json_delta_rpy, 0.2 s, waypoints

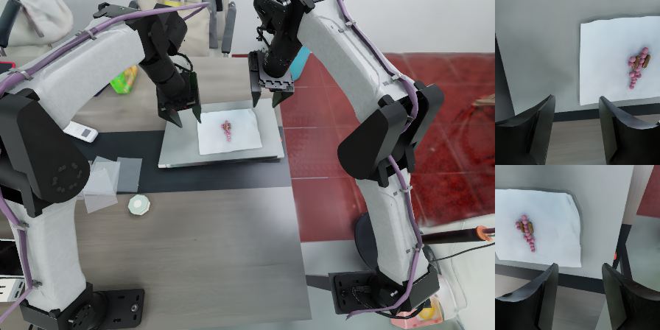R 451 -80 120, 21 19 -96, 7 -98 -18, 49. L 424 120 88, 15 -15 -98, 9 -98 16, 49. Camera 59 -2 564, 43 -5 -90, -6 -100 3

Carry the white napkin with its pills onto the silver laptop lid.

{"right": {"position": {"x": -11.7, "y": -27.4, "z": 20.2}, "rotation": {"roll": -1.0, "pitch": 4.0, "yaw": 0.9}, "grip": 0.57}, "left": {"position": {"x": -6.0, "y": 29.8, "z": 49.8}, "rotation": {"roll": -0.8, "pitch": -0.7, "yaw": -0.4}, "grip": 0.58}}
